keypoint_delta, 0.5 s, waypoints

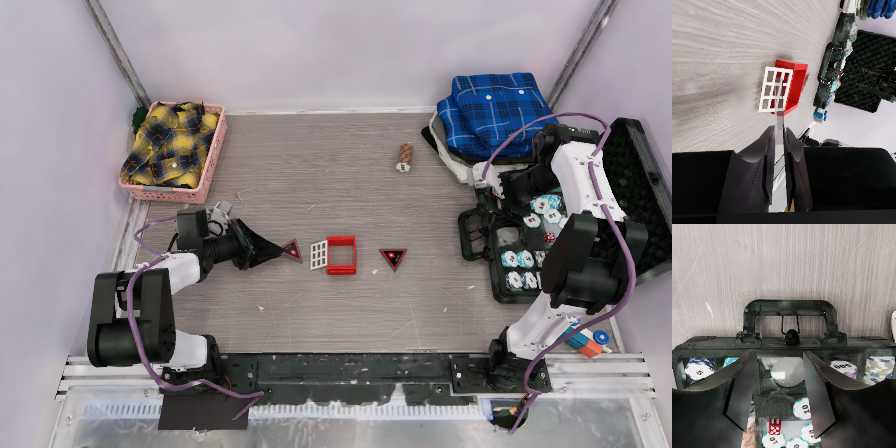R 326 815 489, -55 84 4, 1 -3 100, 41. L -157 881 445, 74 47 49, 41 -88 23, 8. Camera 955, -2 87 50, 100 2 0

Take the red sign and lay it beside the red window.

R591509497583532496596539486 L494535499489506510495491515
